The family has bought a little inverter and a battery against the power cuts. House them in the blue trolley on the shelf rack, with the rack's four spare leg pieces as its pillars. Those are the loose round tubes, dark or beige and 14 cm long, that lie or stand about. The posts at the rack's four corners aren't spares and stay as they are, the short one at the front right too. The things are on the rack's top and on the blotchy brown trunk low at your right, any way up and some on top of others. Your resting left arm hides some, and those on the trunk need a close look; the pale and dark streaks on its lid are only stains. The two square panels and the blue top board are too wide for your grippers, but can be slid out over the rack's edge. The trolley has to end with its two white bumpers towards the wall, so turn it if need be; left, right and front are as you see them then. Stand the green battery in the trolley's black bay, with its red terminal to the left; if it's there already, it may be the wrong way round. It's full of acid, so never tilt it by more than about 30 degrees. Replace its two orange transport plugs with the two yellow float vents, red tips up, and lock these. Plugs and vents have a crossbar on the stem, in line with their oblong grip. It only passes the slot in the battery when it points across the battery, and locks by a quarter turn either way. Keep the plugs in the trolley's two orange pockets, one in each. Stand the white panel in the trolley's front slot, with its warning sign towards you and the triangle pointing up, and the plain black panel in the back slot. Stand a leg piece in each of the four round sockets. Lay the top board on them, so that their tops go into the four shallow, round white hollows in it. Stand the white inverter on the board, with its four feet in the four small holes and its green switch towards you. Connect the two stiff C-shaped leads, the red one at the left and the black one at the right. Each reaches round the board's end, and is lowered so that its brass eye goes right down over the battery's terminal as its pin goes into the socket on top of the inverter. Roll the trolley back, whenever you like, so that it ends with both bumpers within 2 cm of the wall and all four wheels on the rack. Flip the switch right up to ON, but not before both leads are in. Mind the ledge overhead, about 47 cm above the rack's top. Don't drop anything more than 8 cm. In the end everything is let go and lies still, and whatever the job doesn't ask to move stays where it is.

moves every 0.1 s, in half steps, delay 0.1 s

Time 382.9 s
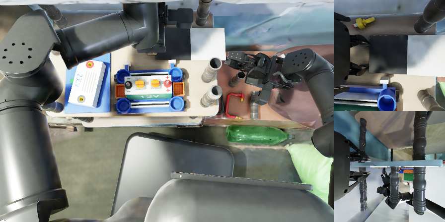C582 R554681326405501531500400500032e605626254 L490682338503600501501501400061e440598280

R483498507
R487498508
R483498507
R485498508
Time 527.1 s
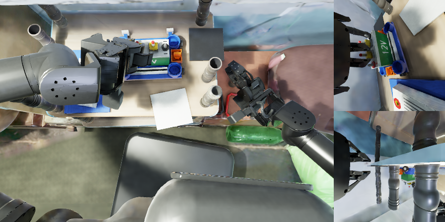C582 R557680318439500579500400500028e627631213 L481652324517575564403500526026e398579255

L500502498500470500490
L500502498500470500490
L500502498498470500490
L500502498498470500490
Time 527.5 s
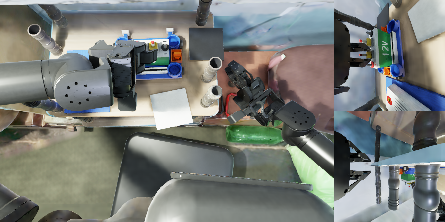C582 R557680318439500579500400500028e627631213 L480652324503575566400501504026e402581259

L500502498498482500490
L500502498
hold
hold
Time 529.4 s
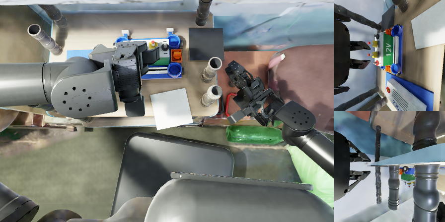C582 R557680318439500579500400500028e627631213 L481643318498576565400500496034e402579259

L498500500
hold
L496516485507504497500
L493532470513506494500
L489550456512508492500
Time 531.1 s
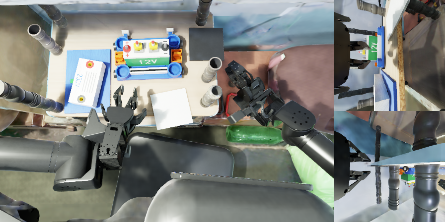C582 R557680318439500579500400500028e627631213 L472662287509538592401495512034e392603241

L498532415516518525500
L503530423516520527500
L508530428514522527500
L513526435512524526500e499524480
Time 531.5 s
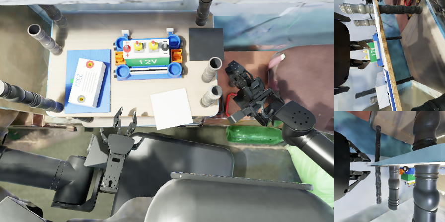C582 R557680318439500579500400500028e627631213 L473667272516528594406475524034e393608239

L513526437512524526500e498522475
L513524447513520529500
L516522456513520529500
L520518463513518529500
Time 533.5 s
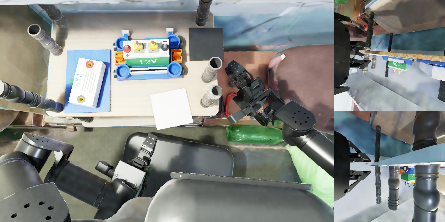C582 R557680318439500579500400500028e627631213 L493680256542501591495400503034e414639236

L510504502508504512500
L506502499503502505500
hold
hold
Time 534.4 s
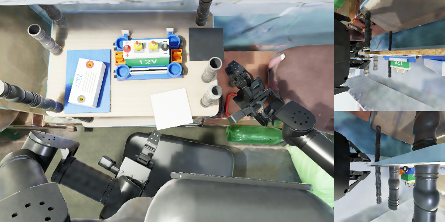C582 R557680318439500579500400500028e627631213 L495680260543500590500400500034e417640238

L510500522
L511500520
L506500513
L504500513
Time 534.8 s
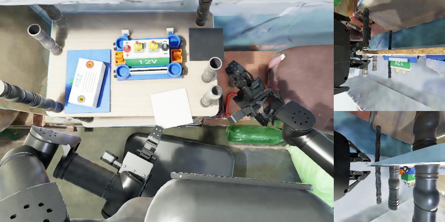C582 R557680318439500579500400500028e627631213 L497680263543500590500400500034e418639240

L506500513
L508500515
L508500515
L504500511
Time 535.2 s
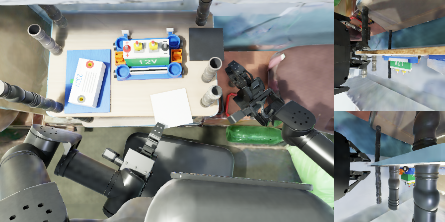C582 R557680318439500579500400500028e627631213 L498680266543500590500400500034e419639242

L501500504
hold
L500502500500500502466
L500502500500500502466
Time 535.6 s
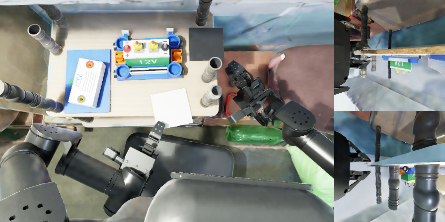C582 R557680318439500579500400500028e627631213 L498680266543500590500400500023e419639242

L502500500500500500477
hold
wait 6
L498474502497498495496
L495448505495496491496
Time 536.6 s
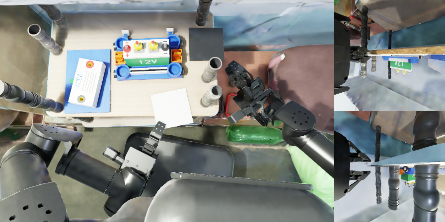C582 R557680318439500579500400500028e627631213 L498679266543501590499400501005e418638242

L492446511490492478496
L489458514485488469496
L485464516483486467496
L485464518483486467496
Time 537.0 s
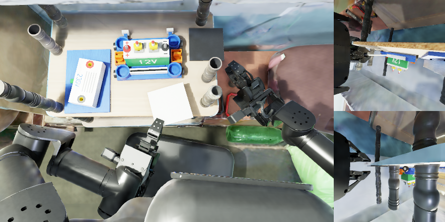C582 R557680318439500579500400500028e627631213 L497670269537502593480402509005e413635241

L487464518481488468496
L487462518481488468496
L485456520481490466496
L484456522481492466496
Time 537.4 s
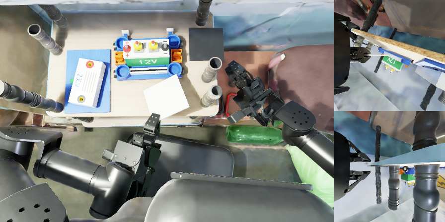C582 R557680318439500579500400500028e627631213 L494663272530508595457412521005e406629239

L481452527479494470496e450452482
L481450529477496470496e447442477
L476444534476504474496
L473444538475512480496
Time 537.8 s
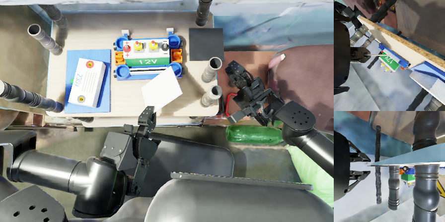C582 R557680318439500579500400500028e627631213 L491655277532520593441428536005e396617234

L476452533482512489496
L486464526489512494496
L488474522490514496496
L484474522490514498496
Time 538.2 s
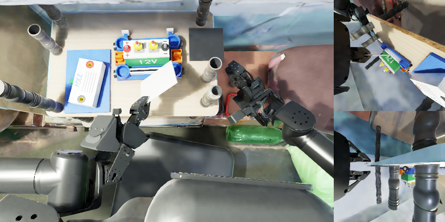C582 R557680318439500579500400500028e627631213 L487649282543529585441437551005e386600225

L481468527486518500496
L480464533480524501496
L477460539479524505496
L479462539480524509496
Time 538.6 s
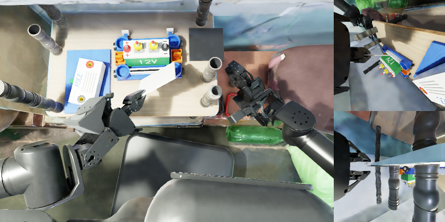C582 R557680318439500579500400500028e627631213 L484645286556543570453447570005e382588214

L484466536480524509496
L484472534478522510496
L481480539476520510496
L482484546475520506496
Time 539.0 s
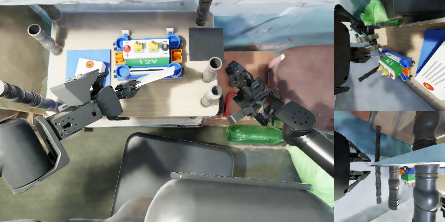C582 R557680318439500579500400500028e627631213 L482641291564559549471460587005e382584213

L479492551473518504496
L477496555473518504496
L476500557471518501496
L476504559469516501496
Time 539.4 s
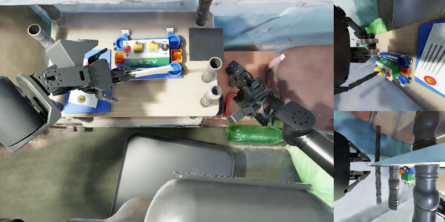C582 R557680318439500579500400500028e627631213 L478641299568569524486480597005e384586224

L477506555474512500496
L479506551478510498496
L484506538482508499496
L489506529488504498496
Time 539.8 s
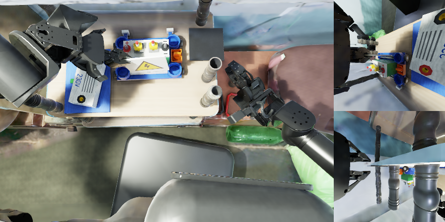C582 R557680318439500579500400500028e627631213 L475643308570572505495498600005e387589235

L494502513
L497500506
hold
hold
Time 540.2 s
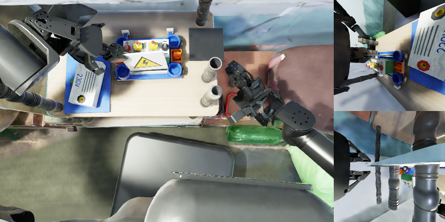C582 R557680318439500579500400500028e627631213 L474643310570571503495500600005e388590238

L504498501
L506496501500502498496
L504500501
L502506500
L500512500
L500514500
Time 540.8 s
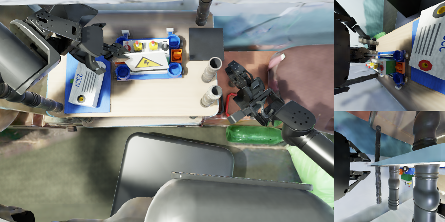C582 R557680318439500579500400500028e627631213 L475644310571571503496500600005e389590239

L500514500
L500514500
L500510500
L500504500
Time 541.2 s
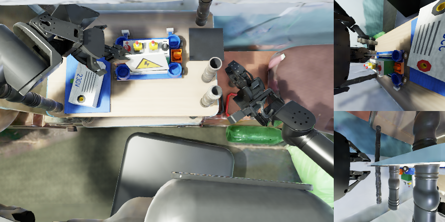C582 R557680318439500579500400500028e627631213 L475646310571571503496500600005e389591239

hold
hold
L494502499
L486502500
L488502500500498502496
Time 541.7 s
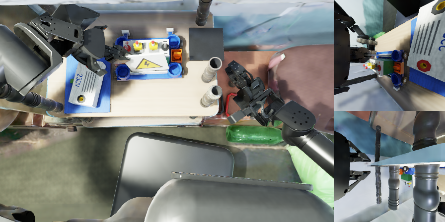C582 R557680318439500579500400500028e627631213 L474646310571570503497500600005e389591239

L494502501499498506496
L504502501500500510496
L510500500500500512496
L512500500500500514496
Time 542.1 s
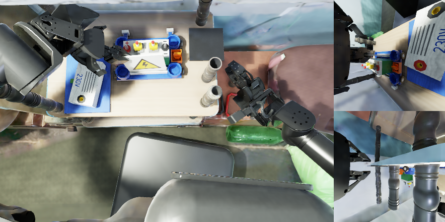C582 R557680318439500579500400500028e627631213 L474647310566575503495500600005e389590240

L512500500500500514496
L508504501501500508496
L504510501
L502510500
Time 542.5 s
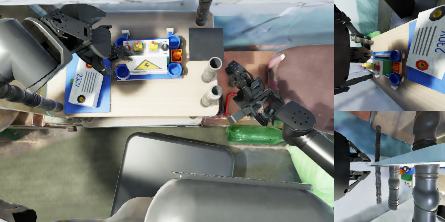C582 R557680318439500579500400500028e627631213 L476648310562579503496500600005e391590243

L502512500
L502514500
L500512500
L500506500
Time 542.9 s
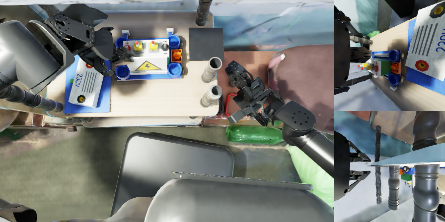C582 R557680318439500579500400500028e627631213 L476650310562579503496500600005e391591243

L500504500
hold
L498504500
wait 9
L500502490
L499500482
L499500471
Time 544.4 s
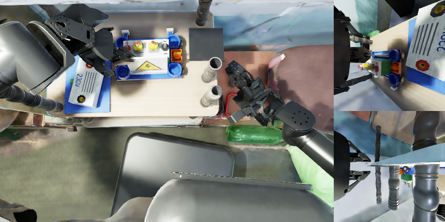C582 R557680318439500579500400500028e627631213 L477650309562579504495499600005e390591242

L499500467
L500500476
L499500480
L499500482
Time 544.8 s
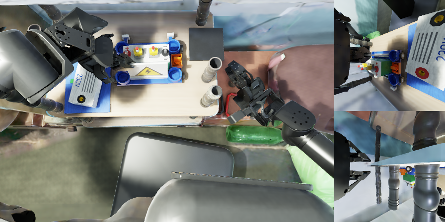C582 R557680318439500579500400500028e627631213 L477650305562579504495499600005e389590240

L499500480
L501500484
L501500484
L499500482
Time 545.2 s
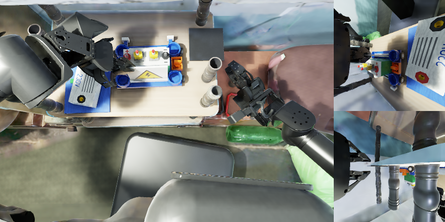C582 R557680318439500579500400500028e627631213 L477650303562579504495499600005e388590238

L499500484
L500500490
L499500496
hold
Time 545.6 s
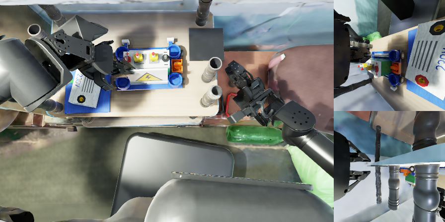C582 R557680318439500579500400500028e627631213 L477650301562579503496499600005e388590237

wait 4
L500500500500500500527
L500500500500500500527
L500500500500500498522
L502498502502500498507
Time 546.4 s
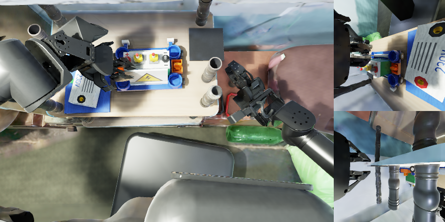C582 R557680318439500579500400500028e627631213 L477650300562579503496500600029e388590237

hold
hold
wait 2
L492478501
L480458499
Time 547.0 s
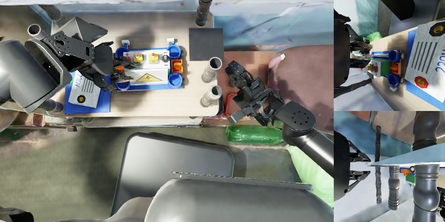C582 R557680318439500579500400500028e627631213 L476649300562578503496500600030e387589236

L473446502
L475448502
L486468502
L496488501
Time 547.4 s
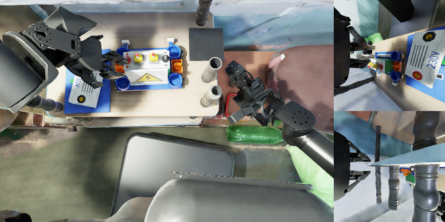C582 R557680318439500579500400500028e627631213 L472640301562578504495499600030e386587233

hold
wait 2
R487502514500490500500
R479504527500480500500
R485500532502484500500
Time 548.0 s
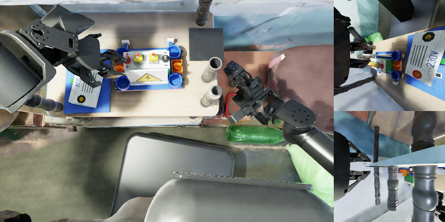C582 R555681320433500574500400501028e626632216 L472640300562578504495499600030e386586233

R489498531502492498500
R484502522
R483502517500496500500
R488502510
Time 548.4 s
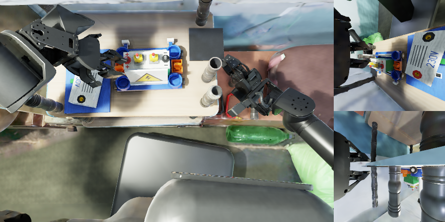C582 R552681324430500571500400500028e623633222 L472640300562578503495499600030e386586233

R490502511
R490502511
R486502510
R488500510
